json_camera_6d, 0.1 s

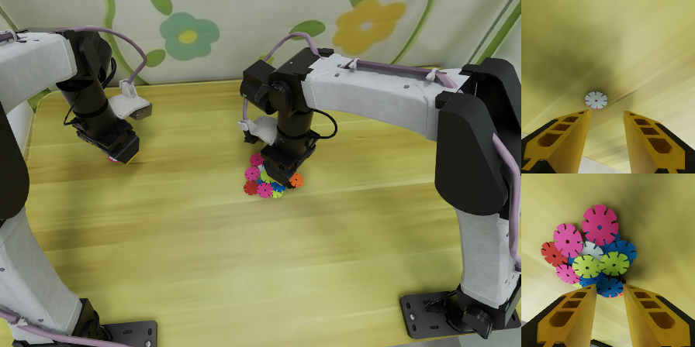R 52 -7 671, -2 55 84, 61 -66 45, 31. L -287 -45 661, -5 52 85, 85 46 -24, 42. Camera 621, 5 -44 -90
{"right": {"position": [0.052, -0.007, 0.671], "rotation": [-0.793, -0.520, 0.317, 0.609, -0.656, 0.446], "gripper": 0.031}, "left": {"position": [-0.287, -0.045, 0.661], "rotation": [0.519, -0.719, 0.462, 0.853, 0.465, -0.236], "gripper": 0.042}}

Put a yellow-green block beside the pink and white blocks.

{"right": {"position": [0.094, -0.043, 0.657], "rotation": [-0.705, -0.638, 0.309, 0.706, -0.589, 0.394], "gripper": 0.026}, "left": {"position": [-0.215, -0.071, 0.631], "rotation": [0.654, -0.649, 0.389, 0.754, 0.603, -0.261], "gripper": 0.042}}
